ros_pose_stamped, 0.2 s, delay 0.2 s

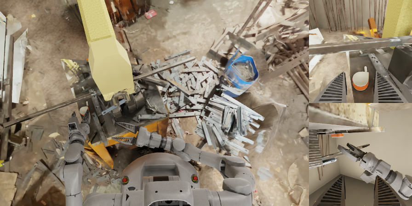R 353 234 117, 21 96 19, -98 21 4, 71. L 475 445 74, 85 16 -50, 18 -98 0, 67. Camera 28 34 1241, 39 0 -92, -2 -100 0
right_pose: {position: {x: 0.3526, y: 0.2341, z: 0.1166}, orientation: {x: -0.390, y: 0.503, z: 0.495, w: 0.591}}
right_gripper: {position: 0.0706}
left_pose: {position: {x: 0.4754, y: 0.4453, z: 0.0742}, orientation: {x: -0.862, y: -0.078, z: -0.498, w: 0.047}}
left_gripper: {position: 0.0668}

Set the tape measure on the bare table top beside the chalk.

right_pose: {position: {x: 0.3525, y: 0.2341, z: 0.1148}, orientation: {x: -0.390, y: 0.505, z: 0.494, w: 0.590}}
right_gripper: {position: 0.0722}
left_pose: {position: {x: 0.4684, y: 0.4437, z: 0.0806}, orientation: {x: -0.864, y: -0.079, z: -0.496, w: 0.046}}
left_gripper: {position: 0.0681}
